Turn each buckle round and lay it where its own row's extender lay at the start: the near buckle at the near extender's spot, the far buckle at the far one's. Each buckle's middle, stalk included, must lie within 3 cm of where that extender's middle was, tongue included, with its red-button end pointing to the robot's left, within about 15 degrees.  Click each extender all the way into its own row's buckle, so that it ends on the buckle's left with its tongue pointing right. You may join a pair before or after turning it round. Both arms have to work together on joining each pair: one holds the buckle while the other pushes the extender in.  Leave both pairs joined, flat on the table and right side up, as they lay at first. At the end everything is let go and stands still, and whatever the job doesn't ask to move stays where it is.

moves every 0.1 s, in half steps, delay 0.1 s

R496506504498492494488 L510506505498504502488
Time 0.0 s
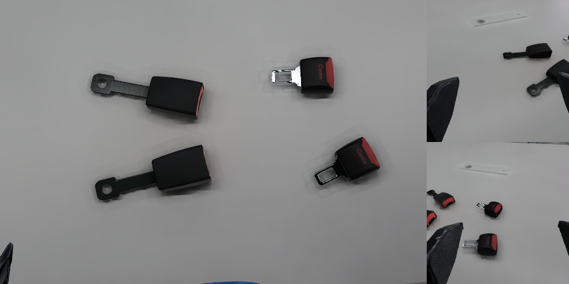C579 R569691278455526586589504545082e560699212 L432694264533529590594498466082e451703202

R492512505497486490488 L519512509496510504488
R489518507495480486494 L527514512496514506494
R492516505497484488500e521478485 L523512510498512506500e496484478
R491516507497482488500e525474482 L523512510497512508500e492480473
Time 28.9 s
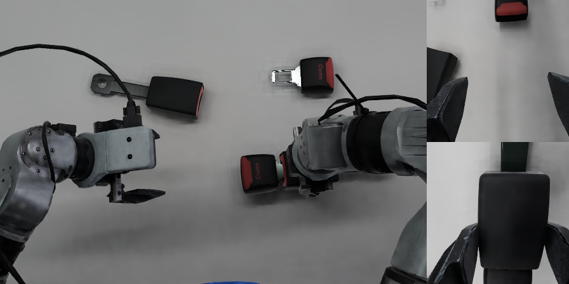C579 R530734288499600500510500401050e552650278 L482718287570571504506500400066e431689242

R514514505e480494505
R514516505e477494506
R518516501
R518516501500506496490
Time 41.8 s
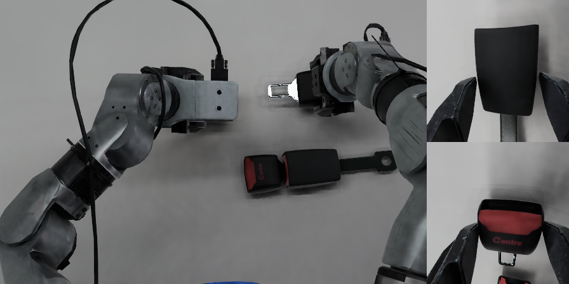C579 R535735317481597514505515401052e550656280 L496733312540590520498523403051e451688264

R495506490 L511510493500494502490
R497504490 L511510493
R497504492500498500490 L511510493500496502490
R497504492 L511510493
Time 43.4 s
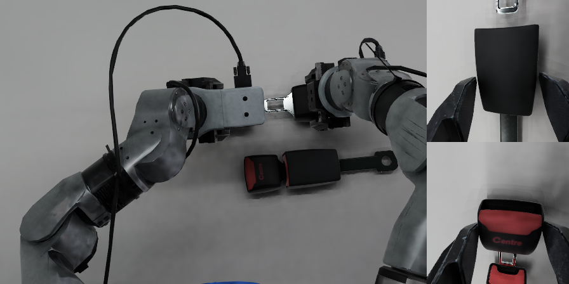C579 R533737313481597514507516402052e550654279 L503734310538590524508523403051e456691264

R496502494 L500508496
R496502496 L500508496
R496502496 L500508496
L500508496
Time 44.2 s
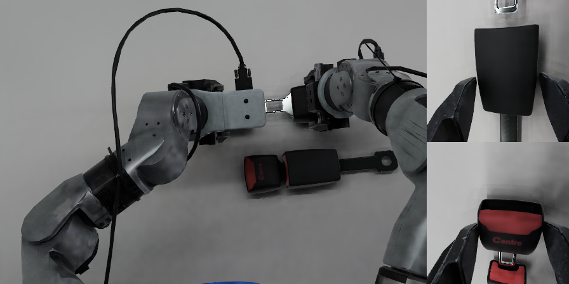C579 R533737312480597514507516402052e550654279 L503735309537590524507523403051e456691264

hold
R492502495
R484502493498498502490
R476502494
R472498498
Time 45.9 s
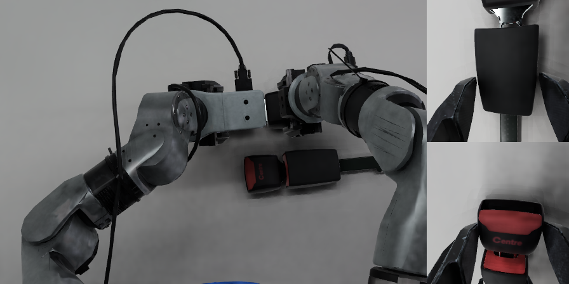C579 R524738311481597512509514401052e545654281 L503735309536590524507523403051e456691264

R480496501
R478496498
R476496498 L504498500
R474496496 L504498500
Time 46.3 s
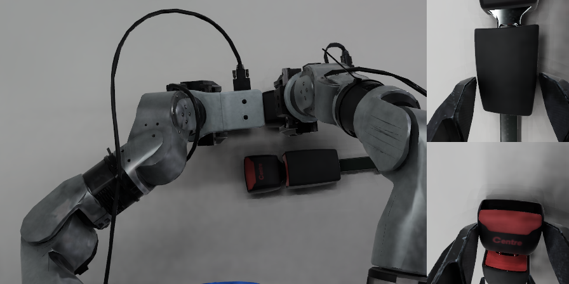C579 R523738311481597513509515401052e544654281 L502735309536590524508522403051e456691264

R476496496 L504498500
R478496496 L504498500
R478496496500500506490 L504498500
R478496496500498506490 L504498500
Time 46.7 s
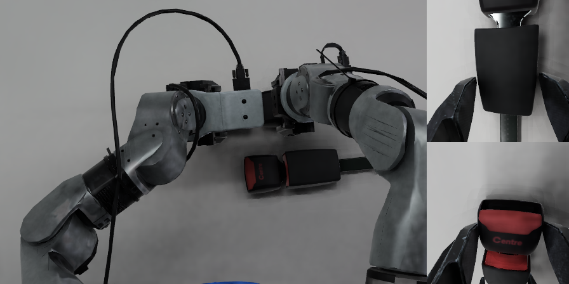C579 R522738311483598513508515401052e543654281 L502736309536590524508523403051e456691264

R478496496500498506490 L504498500
R478496496500498506490 L504498500
R480496497498498506490 L504498500
R484498497 L504498500
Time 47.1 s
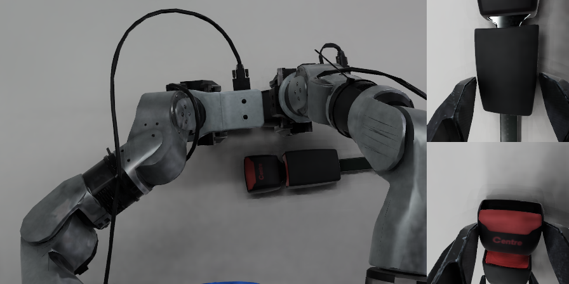C579 R521738311482597514507515401052e543654281 L502736309536590524508523403051e456691264

R490498497
R490498499
R490498499
R492498499
R492498499
R492498499
R492498499
R492498499
R492498499
R492498499
R492498499
R496498500
R500498500
R498498498500498504518 L502500500502500500520
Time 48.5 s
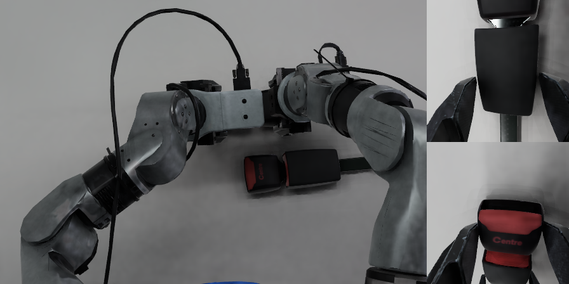C579 R521737311482597514507515401052e543654281 L502735309536590524508523403051e456691264

R498500498500498502518 L502500498500500500520
R514504501500502496513 L494504498498498502514
R533506508501506490500 L478514498496492506500
R533506508501506490500 L482512499496494506500
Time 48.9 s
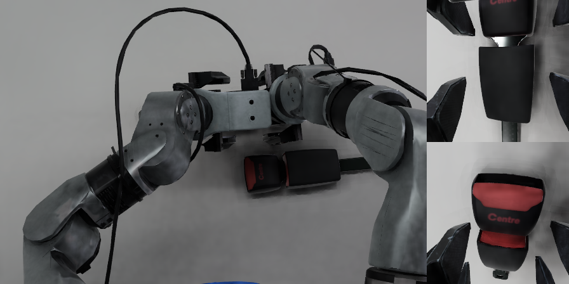C579 R516737310475596511510514402069e543654281 L505734309539589525506525403069e457691264

R533506508501506490500 L486510497498496504500
R528506504501504490500 L492508497
R514506501499504492505 L490494497
R502504500499502492505 L484482499
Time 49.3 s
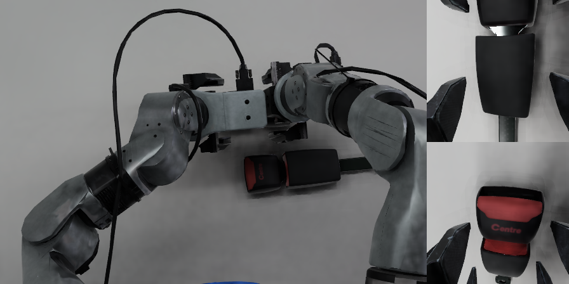C579 R519737311478597512508514401070e543654281 L503735309537590524507523403069e456691264

R492502499497502492500 L480476497
R486500499496502494500 L480472499
R484496503496502494500 L482468501
R482494505 L482468501
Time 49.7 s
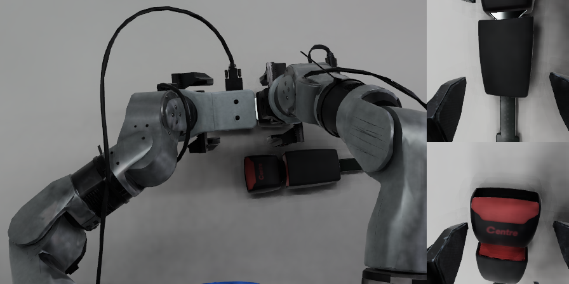C579 R518738310483598510509512401073e540655281 L499732308536590524507523403069e453690263

R482496505498500494500 L482470501
R482496503496500494500 L478472500
R482496503496502494500 L476476498
R484496505496502494500 L474476498
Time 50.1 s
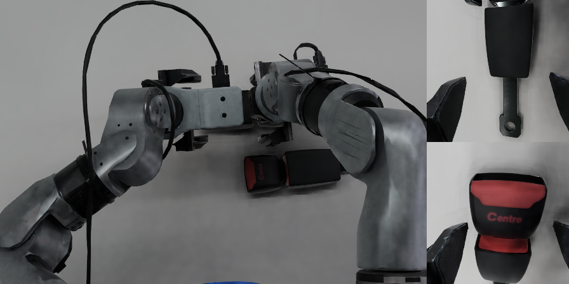C579 R515738310487599508510509401073e536656281 L495728308536590524507523403069e449688263

R484496505498502494500 L476478498
R484496505498502494500 L474480498
R484496503496502494500 L474482498
R486496505 L478484498
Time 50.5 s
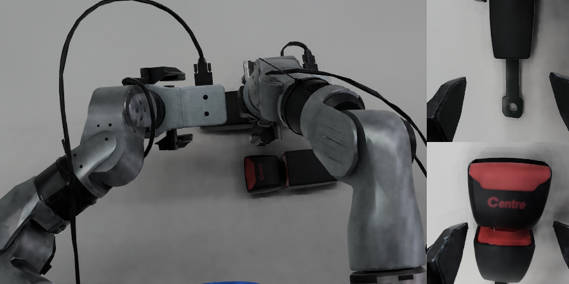C579 R513738309492600505510506401073e532657281 L490724308536590525507524403069e445686262

R486498505498502496500 L478484498
R486500501496502494500 L474484498
R482502501495502492500 L470484498
R484502503495504492500 L472482498
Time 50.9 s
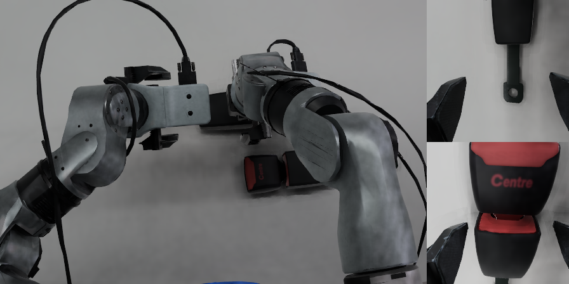C579 R510738309495600503510504401073e528659281 L485722307536590525507524403069e441684260

R484502503497504492500 L472482498
R492500505499502492500 L478484498
R494500506 L478484498
R496500506 L476482500
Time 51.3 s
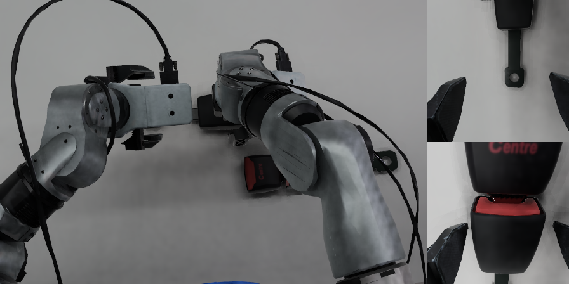C579 R506739309499600500510500400073e524662279 L480720307536590525506524403069e438683258

R498500504 L478484500
R502500504500502498460 L488488501
R502500502500502498460 L494494500
R502500504502500500475 L496496502
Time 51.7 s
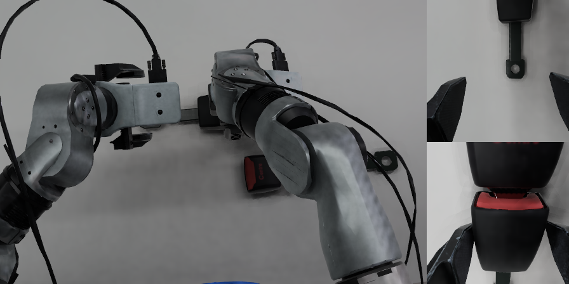C579 R505739309499600500509500400054e523663279 L477718307536590525506524403069e436682257

R504500502502500500484 L496496502
R504500500500500498484 L496496502
R504500500500500498484 L496496502
R502492502
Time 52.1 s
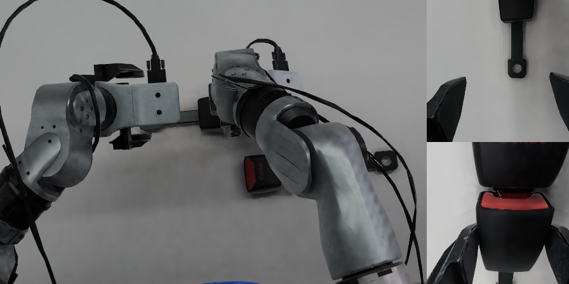C579 R505739309499600500509500400050e523663279 L477718307536590525506524403069e436682257

R502484502
R502478502
R500474506
R496474506
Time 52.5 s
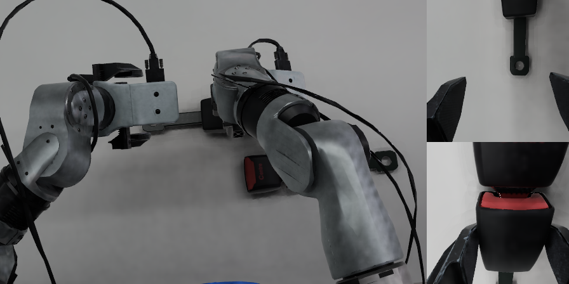C579 R506738309501600499510499400050e523661279 L477718307536590525507524403069e436682257

R494476506
R494478506
R496480506
R496480506
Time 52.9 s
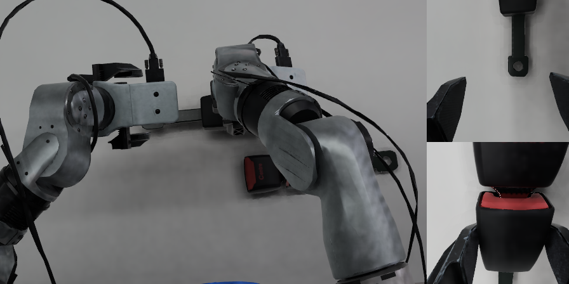C579 R506735309501600499510499400050e523658279 L477718307536590525507524403069e436682257

R496480506
R494480506
R494482506
R494482506
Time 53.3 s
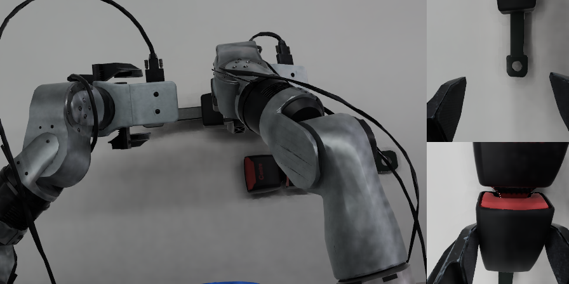C579 R506733309501600500510499400050e524656279 L477718307536590525507524403069e436682257

R494482506
R496480506
R496480504
R496480504
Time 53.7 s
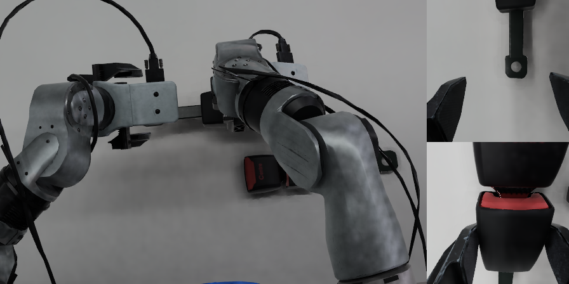C579 R506731309501600500509500400050e524655279 L477718307536590525507524403069e436682257

R494482504
R494484506
R494486506
R494488506
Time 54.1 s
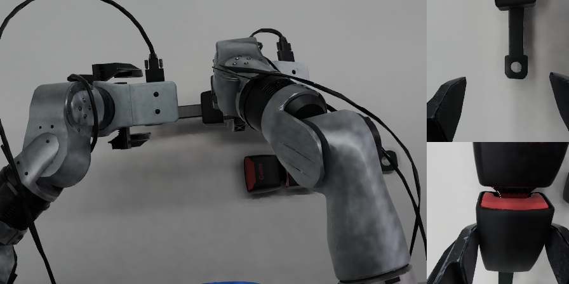C579 R506730309501600500510500400050e524654279 L477718307536590525507524403069e436682257

R494490506
R494490506
R494490506
R496494506
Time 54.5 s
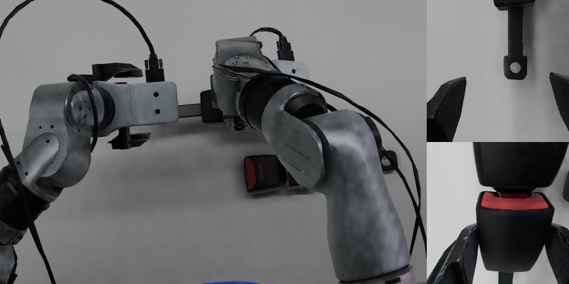C579 R506729309501600500509500400050e524653279 L477718307536590525507524403069e436682257

R498496504
hold
hold
R510498501500518500490
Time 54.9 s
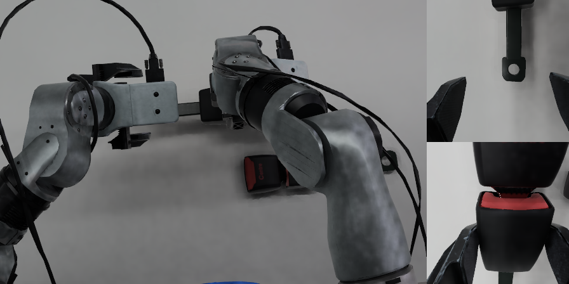C579 R506729309501600500509500400050e524653279 L477718307536590525507524403069e436682257

R520500497500534500490
R530500494500546500490
R531502488498548500490
R529502488498548500490
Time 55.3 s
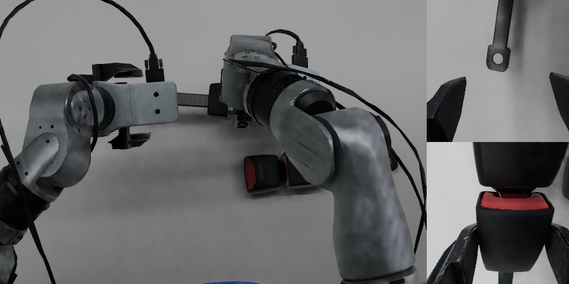C579 R510728310500600501489501401050e526652280 L477718307536590525507524403069e436682257

R529502488498546500490
R531504486498546500490
R531506484496548500490
R529508482496548500490
